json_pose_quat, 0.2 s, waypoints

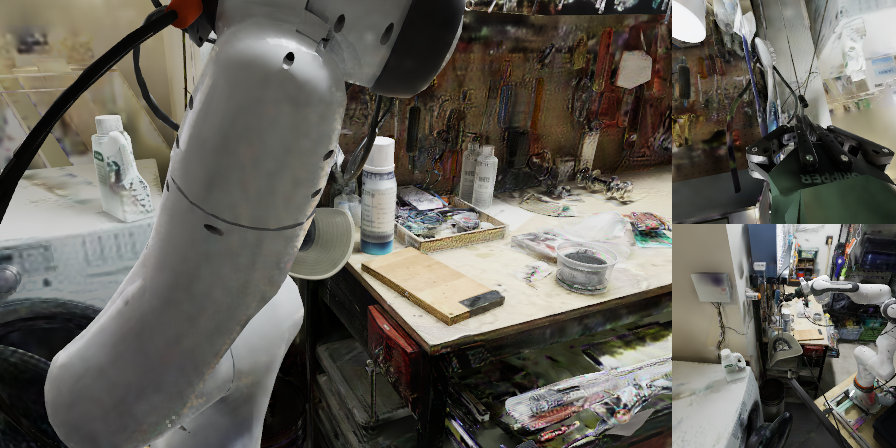R 608 276 436, 49 75 -44, -77 61 19, 10. Camera -291 -325 504, 80 47 -37, 51 -86 0
{"arm": {"position": [0.608, 0.276, 0.436], "rotation": [0.436, -0.321, 0.785, 0.301], "gripper": 0.010}}

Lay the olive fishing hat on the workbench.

{"arm": {"position": [0.591, 0.281, 0.452], "rotation": [0.444, -0.322, 0.783, 0.295], "gripper": 0.000}}
